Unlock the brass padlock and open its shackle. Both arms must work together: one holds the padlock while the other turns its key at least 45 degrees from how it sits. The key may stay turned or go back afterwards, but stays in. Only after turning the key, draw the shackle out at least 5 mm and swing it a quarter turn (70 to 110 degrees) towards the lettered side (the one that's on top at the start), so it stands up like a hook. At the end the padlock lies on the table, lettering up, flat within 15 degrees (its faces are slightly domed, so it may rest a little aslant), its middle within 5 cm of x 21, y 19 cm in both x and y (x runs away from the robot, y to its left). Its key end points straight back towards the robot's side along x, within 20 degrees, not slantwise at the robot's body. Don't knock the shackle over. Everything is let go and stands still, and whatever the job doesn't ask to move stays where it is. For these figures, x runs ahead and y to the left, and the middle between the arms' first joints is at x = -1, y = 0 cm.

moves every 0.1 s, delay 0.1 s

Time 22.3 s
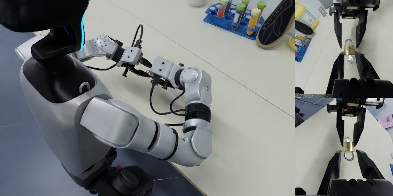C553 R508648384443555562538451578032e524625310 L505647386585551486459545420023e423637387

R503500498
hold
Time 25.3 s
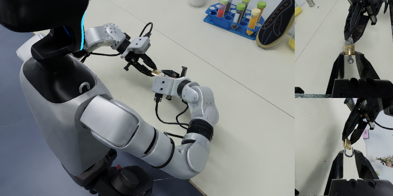C553 R511645383450534580519415549020e521629304 L506647386572558462450506414023e432634393

R499502499519498488490 L498504501481502511490
R500502498519498488490 L498503500482502511490
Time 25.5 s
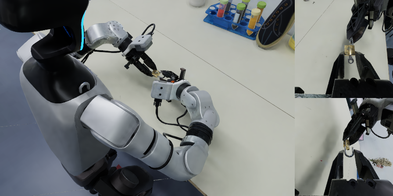C553 R510645383451528583512408538020e519631304 L506648386568558455449493414023e434633394

R500502498519498488490 L498503500482502511490
R500502498512499492490 L498502500488501508490
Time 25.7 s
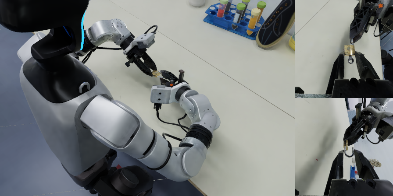C553 R510645383452521585505404526020e518632304 L505648386564556448448482416023e436632395

R500503499505500496490 L498502500493500504490
R500503500 L498502500
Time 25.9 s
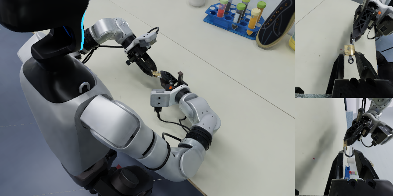C553 R510645382451518586502402522020e518633304 L505648385562555445448476418023e437631395

R501503501
R501502501
